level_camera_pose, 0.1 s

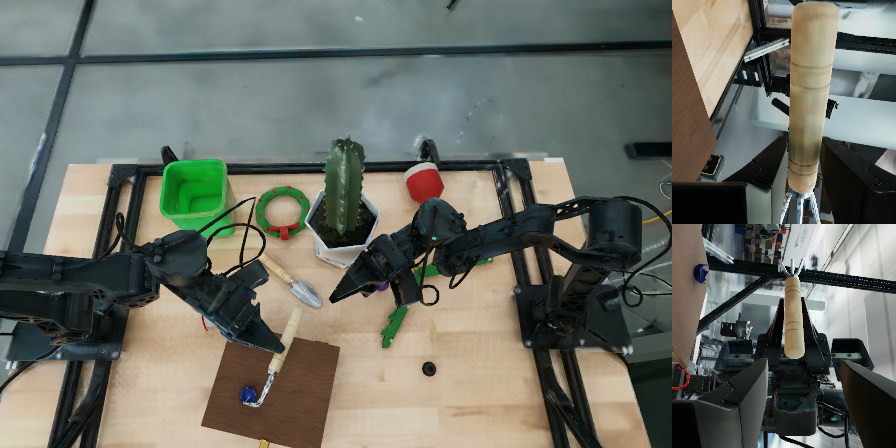R 12 627 158, -79 -12 -60, 17 -99 -3, 39. L -81 616 74, 80 18 -57, 19 -98 -4, 16. Camera 843, 1 91 41, 100 -1 0
R503657289421488440517401497039 L480654268580518443519402496016

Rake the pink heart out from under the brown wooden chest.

R500657287422488438519402495038 L482653267580513442514401496001
